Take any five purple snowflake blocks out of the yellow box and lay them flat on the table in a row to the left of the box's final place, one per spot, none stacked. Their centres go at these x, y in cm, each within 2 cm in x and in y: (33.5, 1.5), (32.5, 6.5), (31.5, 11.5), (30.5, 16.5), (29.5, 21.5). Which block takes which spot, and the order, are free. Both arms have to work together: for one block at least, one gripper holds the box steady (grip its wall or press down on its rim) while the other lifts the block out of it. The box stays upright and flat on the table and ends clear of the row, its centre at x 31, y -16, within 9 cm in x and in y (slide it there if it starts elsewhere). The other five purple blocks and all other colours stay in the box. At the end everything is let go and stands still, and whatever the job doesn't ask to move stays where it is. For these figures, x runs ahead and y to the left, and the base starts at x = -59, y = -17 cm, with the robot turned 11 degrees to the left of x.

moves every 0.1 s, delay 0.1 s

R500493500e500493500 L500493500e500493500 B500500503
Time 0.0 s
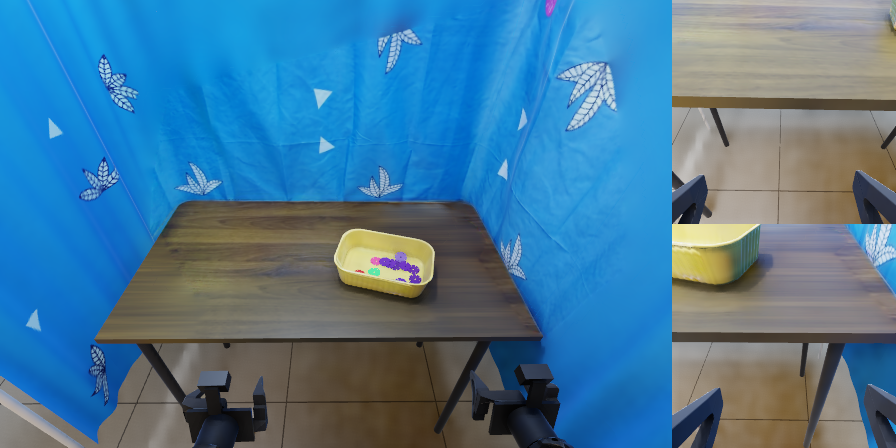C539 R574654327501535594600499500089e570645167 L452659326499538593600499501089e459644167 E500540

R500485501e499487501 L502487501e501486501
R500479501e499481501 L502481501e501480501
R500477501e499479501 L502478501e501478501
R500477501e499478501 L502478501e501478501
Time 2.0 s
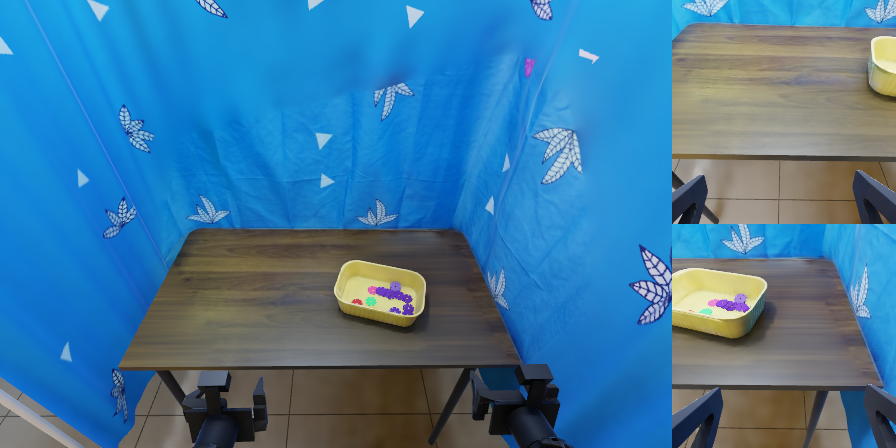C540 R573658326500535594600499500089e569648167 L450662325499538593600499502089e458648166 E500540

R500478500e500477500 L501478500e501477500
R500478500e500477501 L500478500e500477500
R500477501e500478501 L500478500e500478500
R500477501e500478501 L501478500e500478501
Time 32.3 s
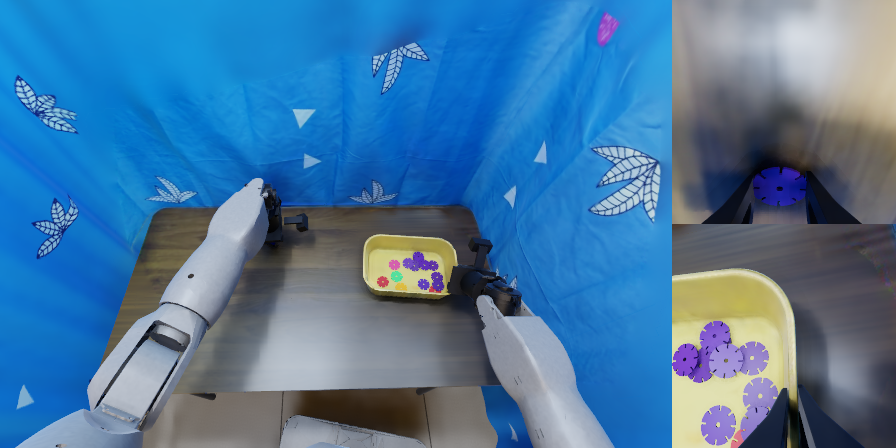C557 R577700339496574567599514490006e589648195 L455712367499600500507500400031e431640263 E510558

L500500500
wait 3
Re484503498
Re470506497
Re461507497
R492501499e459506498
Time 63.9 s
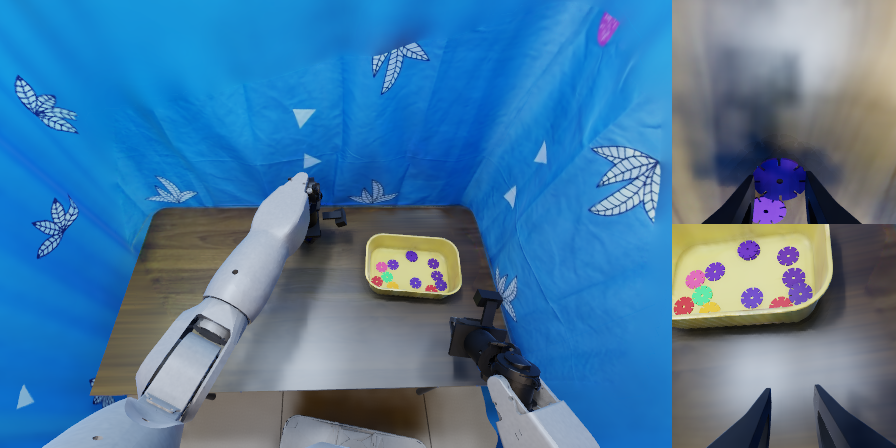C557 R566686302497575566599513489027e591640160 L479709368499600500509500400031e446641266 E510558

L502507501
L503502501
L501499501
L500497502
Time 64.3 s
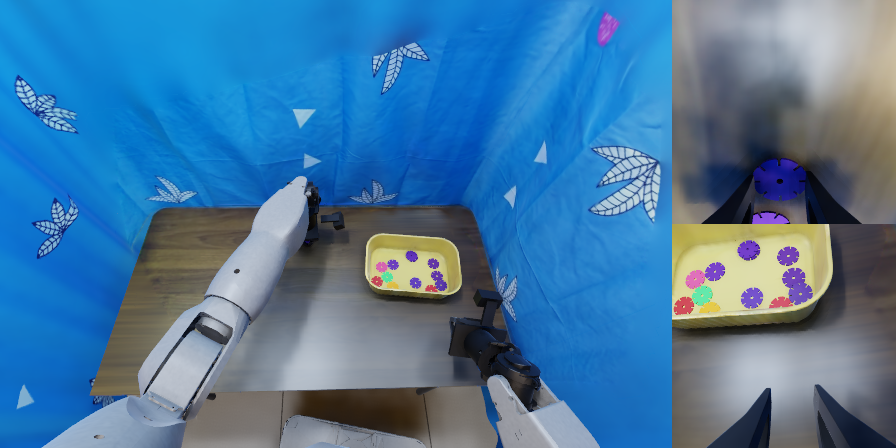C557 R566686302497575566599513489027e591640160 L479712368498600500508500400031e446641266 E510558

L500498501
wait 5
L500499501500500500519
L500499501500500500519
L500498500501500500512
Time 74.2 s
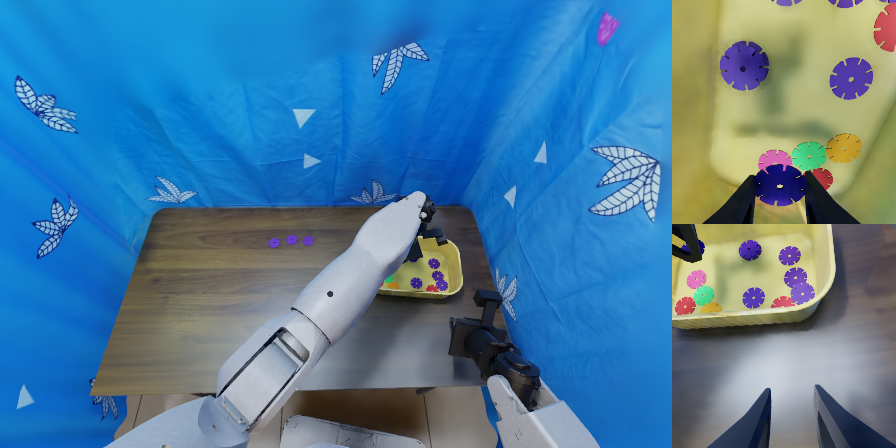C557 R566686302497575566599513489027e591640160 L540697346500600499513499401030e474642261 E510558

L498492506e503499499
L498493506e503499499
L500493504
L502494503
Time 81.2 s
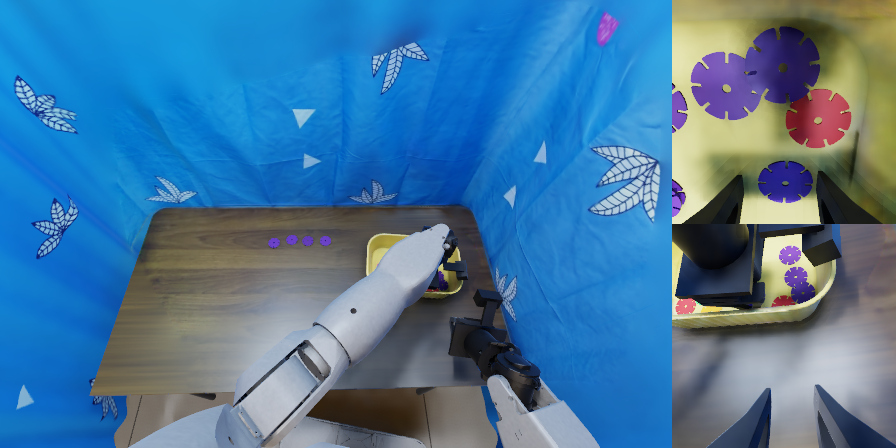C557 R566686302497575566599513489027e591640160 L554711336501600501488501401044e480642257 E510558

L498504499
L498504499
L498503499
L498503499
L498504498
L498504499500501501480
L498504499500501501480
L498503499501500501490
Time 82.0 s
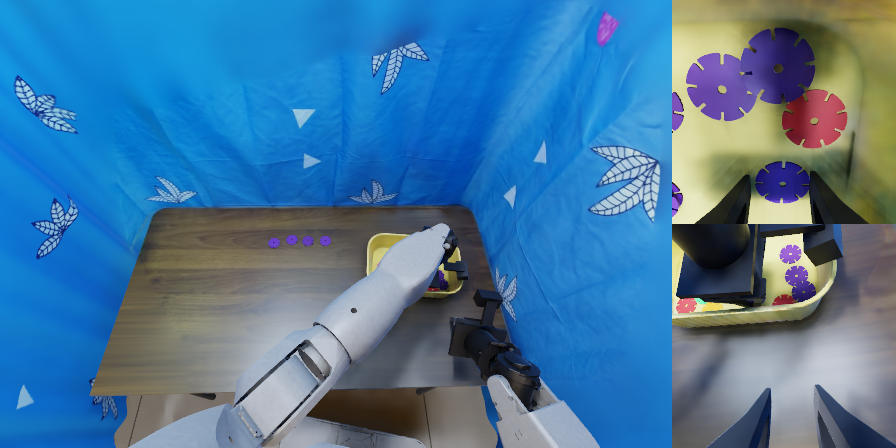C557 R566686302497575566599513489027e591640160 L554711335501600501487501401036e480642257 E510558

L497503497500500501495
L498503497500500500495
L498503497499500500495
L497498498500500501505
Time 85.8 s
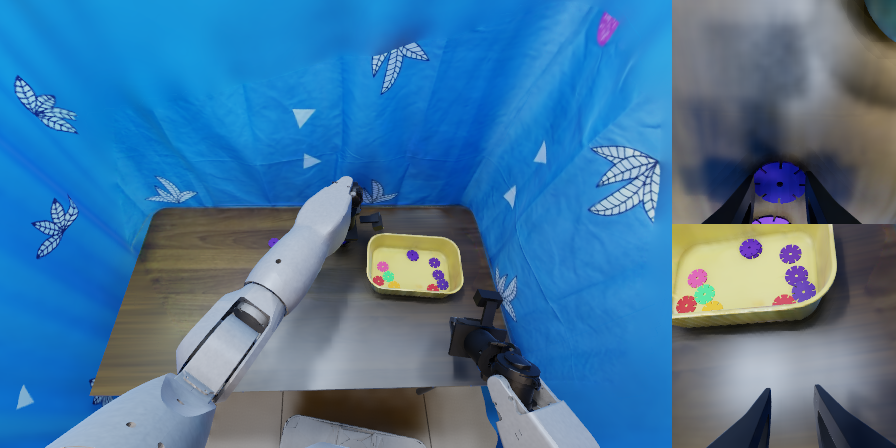C557 R566686302497575566599513489027e591640160 L504712367498600500506500400031e459638272 E510558

L502499503
L502498502
L502498501
L503498501
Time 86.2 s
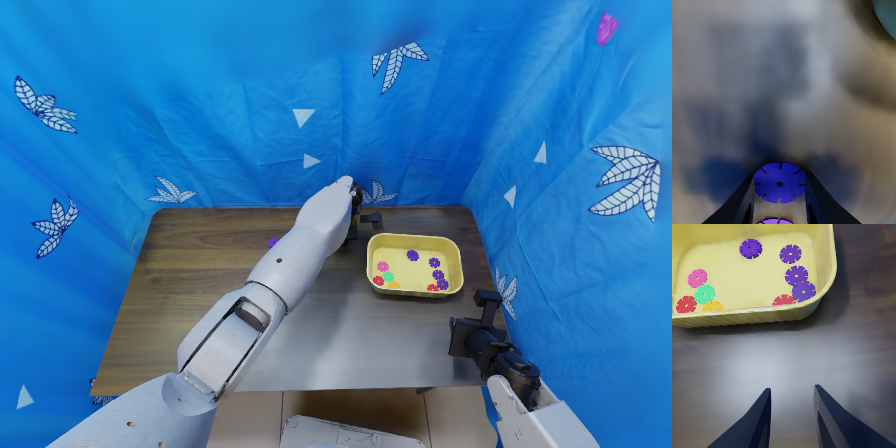C557 R566686302497575566599513489027e591640160 L505712368498600500506500400031e459638272 E510558

L502498501
L503498500
L501498500
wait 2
L500500500500499500514
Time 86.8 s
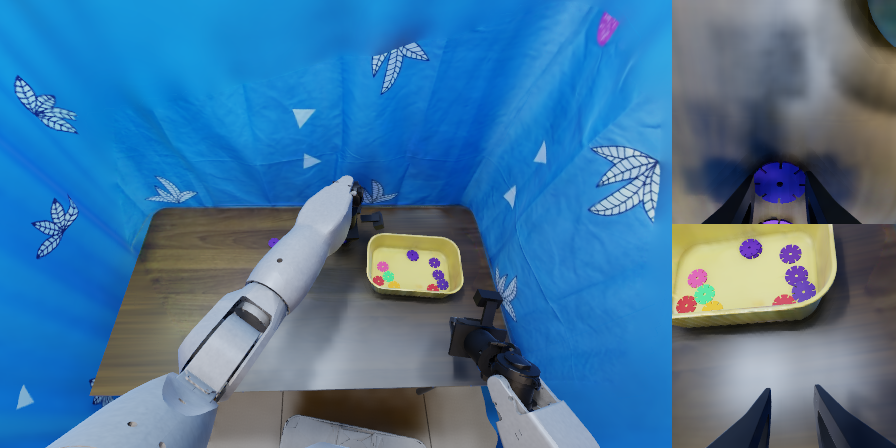C557 R566686302497575566599513489027e591640160 L505712368499600500506500400031e460638272 E510558

L500500500500499500512
L500499500500500500508
hold
hold
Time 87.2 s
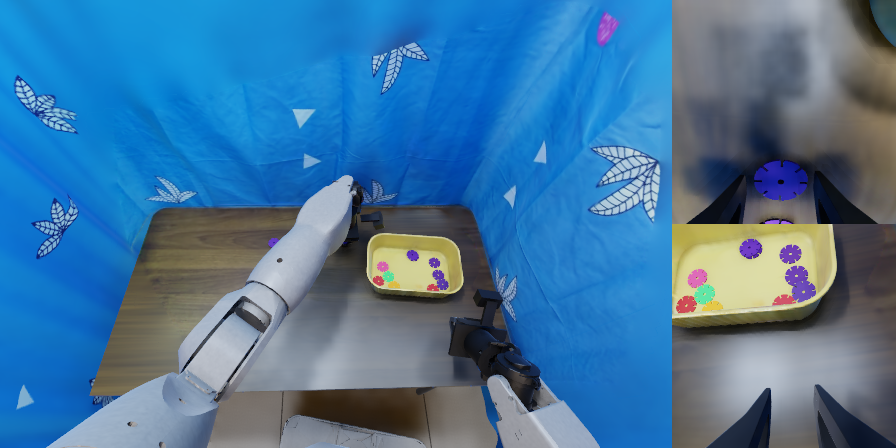C557 R566686302497575566599513489027e591640160 L505712368499600501506501400041e459638272 E510558

hold
L500492500
L500486500
L499472499
L498462499
L496453495
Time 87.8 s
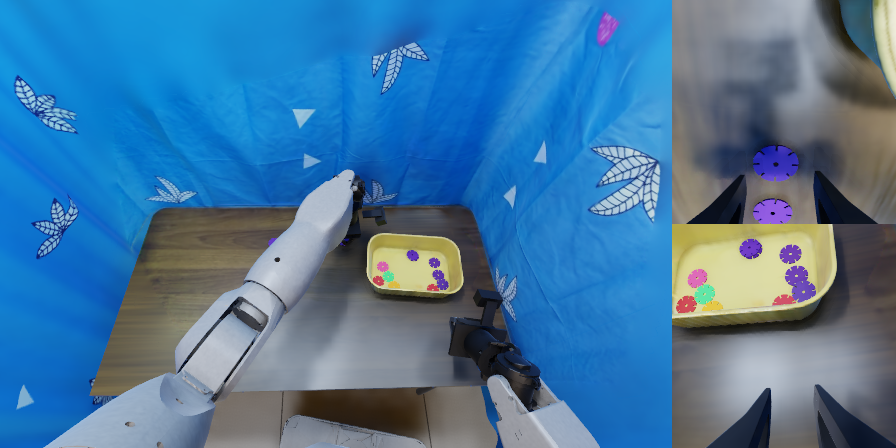C557 R566686302497575566599513489027e591640160 L506707367500600499507499400041e458638272 E510558

L496449490501499500500
L496455490
L496465491
L497479492e483496503
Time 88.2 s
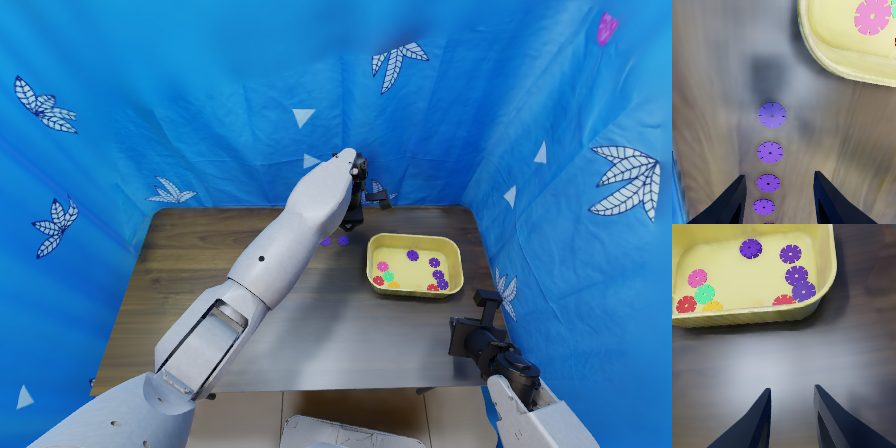C557 R566686302497575566599513489027e591640160 L506684365501600501508501400041e450638272 E510558

L497486494e486496503
L496492499
L497496501
L498498501
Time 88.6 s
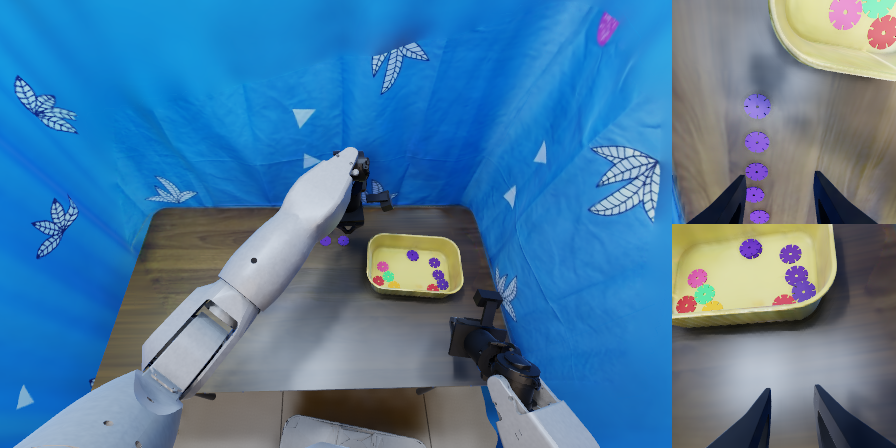C557 R566686302497575566599513489027e591640160 L506681361500600499507499400041e446637272 E510558

L498499501
L498499501
L498499501
L498499501
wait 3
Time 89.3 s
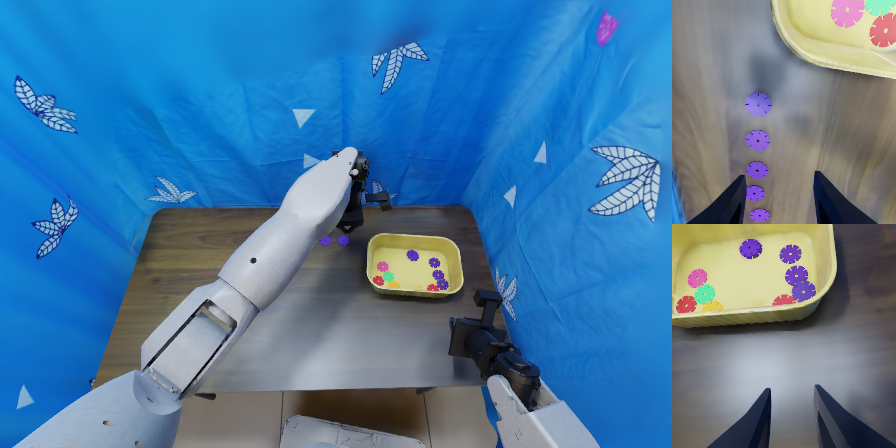C557 R566686302497575566599513489027e591640160 L506681361500600500507500400041e446637272 E510558

hold
hold
hold
hold
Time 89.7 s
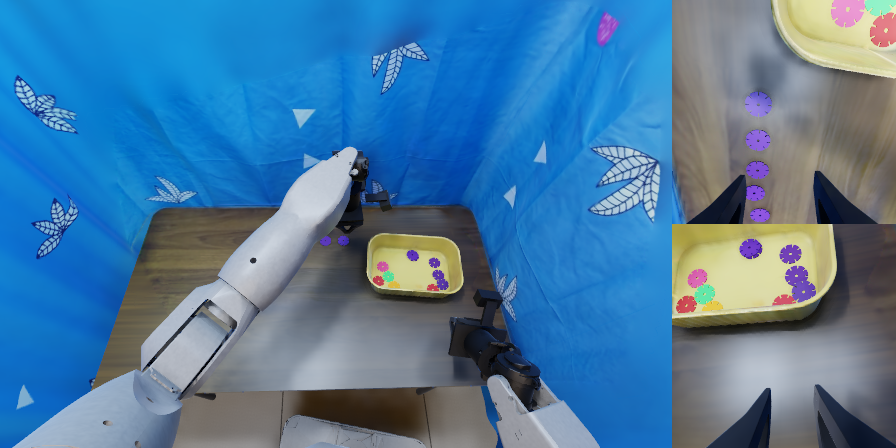C557 R566686302497575566599513489027e591640160 L506681361500600500507500400041e446637272 E510558

hold
hold
hold
hold
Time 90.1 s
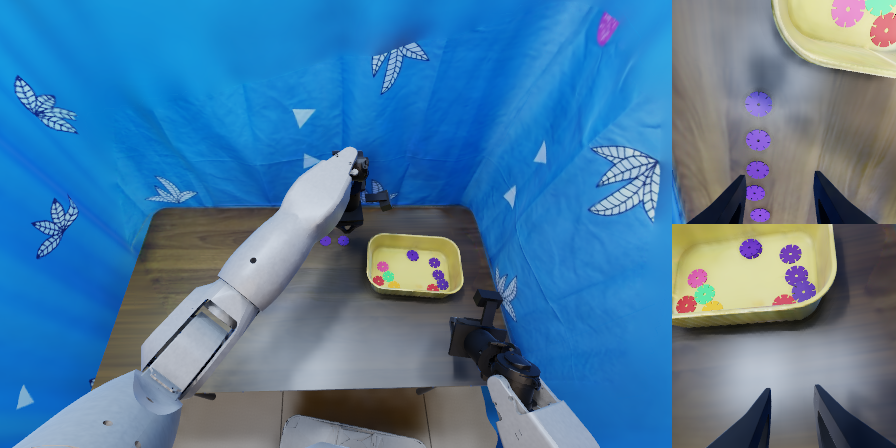C557 R566686302497575566599513489027e591640160 L506681361500600500507500400041e446637272 E510558

hold
hold
hold
hold
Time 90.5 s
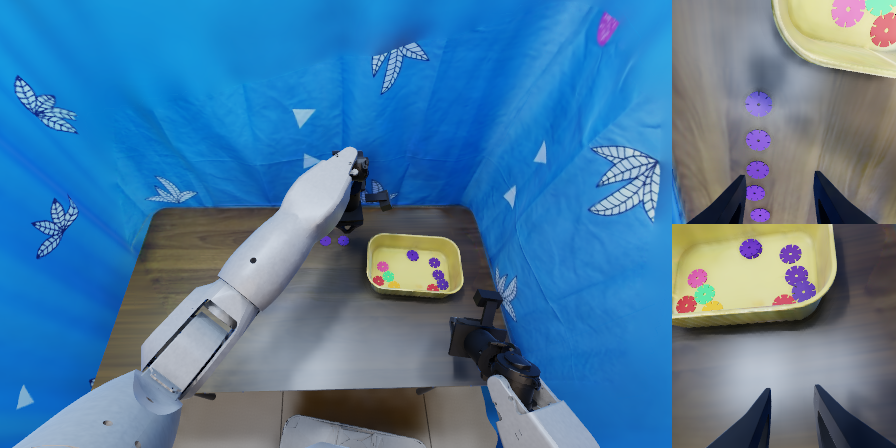C557 R566686302497575566599513489027e591640160 L506681362500600500507500400041e446637272 E510558

done
